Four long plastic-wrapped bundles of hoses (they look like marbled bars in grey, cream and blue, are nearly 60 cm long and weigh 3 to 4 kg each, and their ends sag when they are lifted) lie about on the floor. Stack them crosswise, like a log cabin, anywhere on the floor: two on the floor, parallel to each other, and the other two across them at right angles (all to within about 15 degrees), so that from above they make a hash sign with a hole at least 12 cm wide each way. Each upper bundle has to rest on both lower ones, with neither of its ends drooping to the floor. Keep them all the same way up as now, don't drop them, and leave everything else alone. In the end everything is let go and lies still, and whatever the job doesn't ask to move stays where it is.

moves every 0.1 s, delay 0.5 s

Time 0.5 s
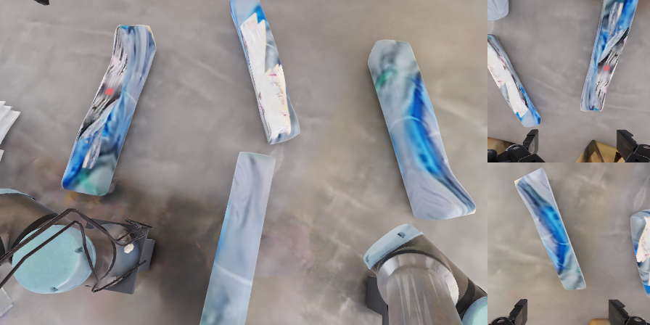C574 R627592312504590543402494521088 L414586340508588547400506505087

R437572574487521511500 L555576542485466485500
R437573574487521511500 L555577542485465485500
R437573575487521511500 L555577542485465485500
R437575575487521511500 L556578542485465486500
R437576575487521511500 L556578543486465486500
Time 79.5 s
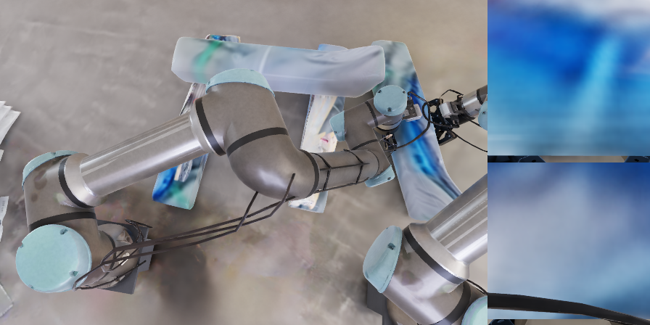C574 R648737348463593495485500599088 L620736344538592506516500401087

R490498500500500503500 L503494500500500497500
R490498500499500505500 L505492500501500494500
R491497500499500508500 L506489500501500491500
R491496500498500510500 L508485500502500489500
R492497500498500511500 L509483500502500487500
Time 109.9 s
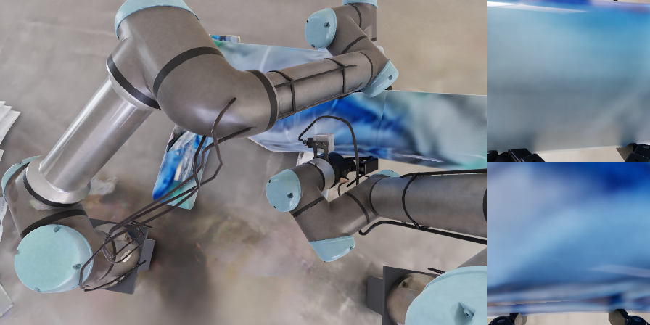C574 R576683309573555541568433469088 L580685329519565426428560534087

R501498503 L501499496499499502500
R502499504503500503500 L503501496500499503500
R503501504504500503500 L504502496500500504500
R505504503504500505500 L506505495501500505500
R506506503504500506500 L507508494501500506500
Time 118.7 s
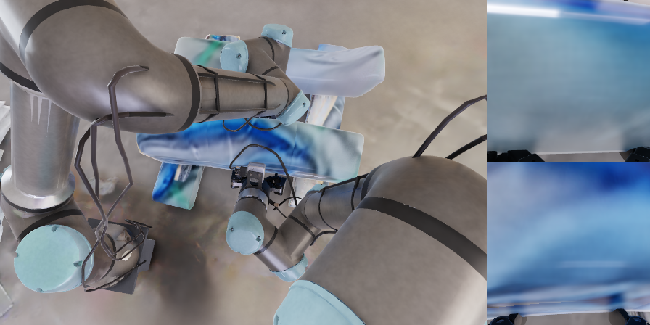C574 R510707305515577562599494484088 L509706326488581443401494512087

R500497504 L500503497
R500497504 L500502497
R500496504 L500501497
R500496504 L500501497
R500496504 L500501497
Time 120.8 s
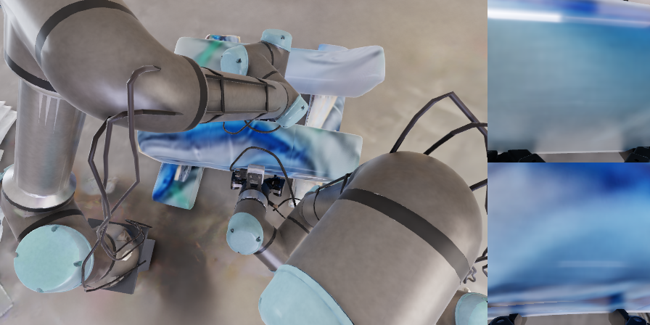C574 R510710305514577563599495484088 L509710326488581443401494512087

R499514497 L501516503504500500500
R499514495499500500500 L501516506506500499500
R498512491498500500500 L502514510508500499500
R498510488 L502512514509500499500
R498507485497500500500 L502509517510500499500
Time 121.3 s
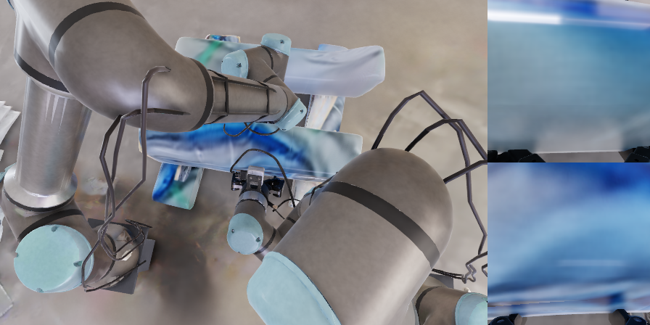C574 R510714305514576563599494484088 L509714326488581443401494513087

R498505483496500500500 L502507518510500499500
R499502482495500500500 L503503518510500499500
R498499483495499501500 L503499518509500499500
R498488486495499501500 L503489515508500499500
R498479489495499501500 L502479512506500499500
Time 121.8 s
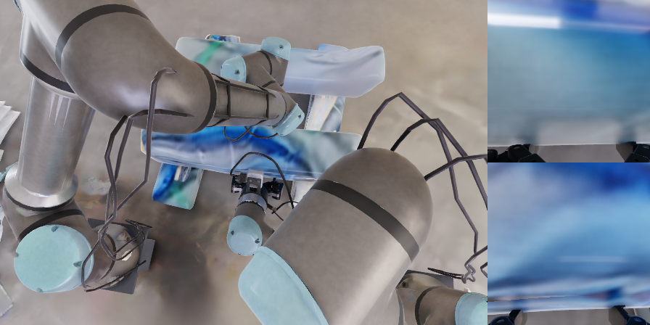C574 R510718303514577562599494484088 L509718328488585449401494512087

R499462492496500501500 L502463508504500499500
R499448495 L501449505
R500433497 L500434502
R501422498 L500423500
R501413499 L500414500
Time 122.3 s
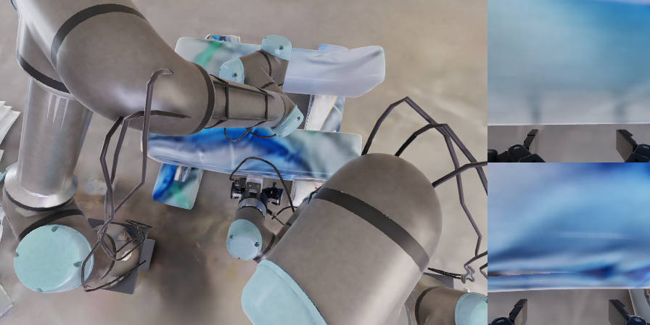C574 R510719298514580558599494485088 L509719334489590457401493512087

R502408499 L501408500
R502408499 L501408500
R502409499 L501409500
R502417500 L500418500
R501425500 L500426500
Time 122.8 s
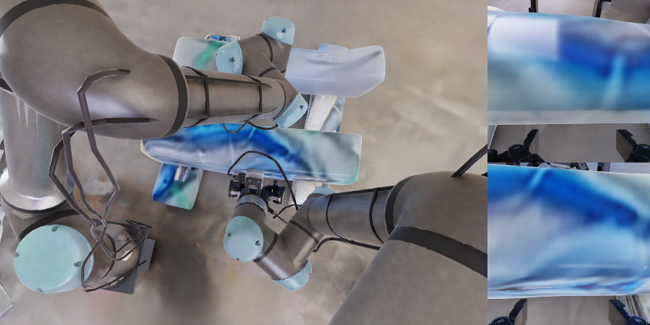C574 R509703297514582556599494485088 L509703335489591459401493512087

R501441500 L500442500
R501455500 L500456500
R501471500 L501471500
R501482500 L501483500
R501490500 L501491500
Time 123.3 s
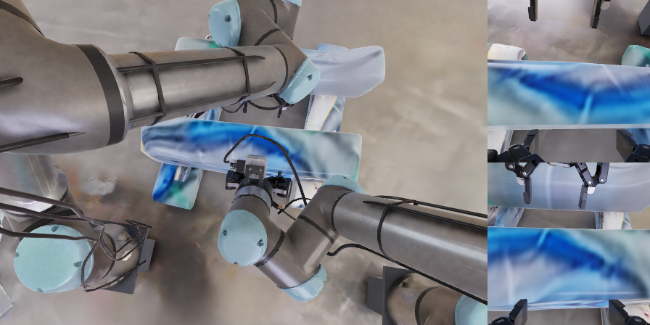C574 R509676297514582555599494485088 L509676335489591459401493512087

R500495500 L501495501
R500497500 L501498501
R500498501 L501499501
hold
hold
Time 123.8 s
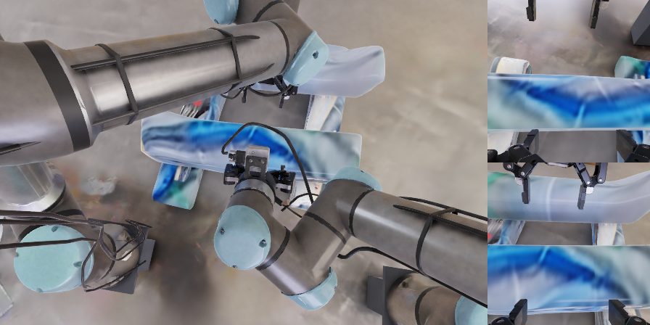C574 R509664296514582555599494485088 L509663335489591459401493512087

hold
hold
hold
hold
hold
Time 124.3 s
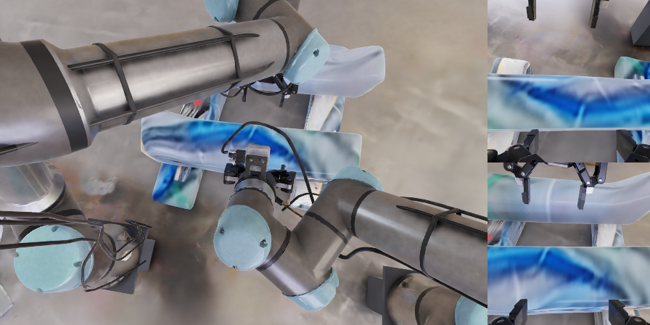C574 R509662297514582556599494485088 L509663335489591460401494512087

hold
hold
hold
hold
hold
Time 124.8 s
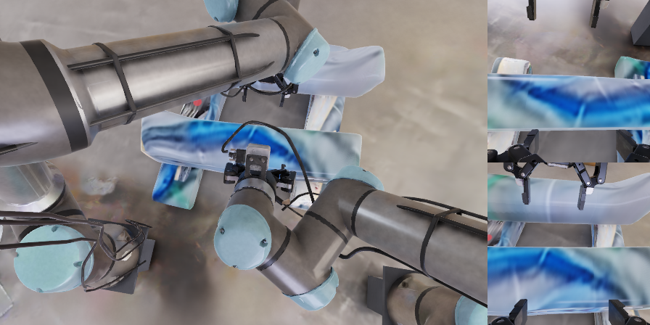C574 R509662297514582556599494485088 L509662335489591460401494512087

hold
hold
hold
hold
hold
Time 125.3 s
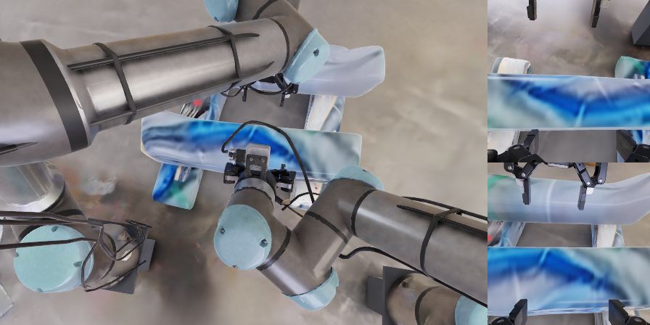C574 R509662297514582556599494485088 L509662335490591460401494512087

done
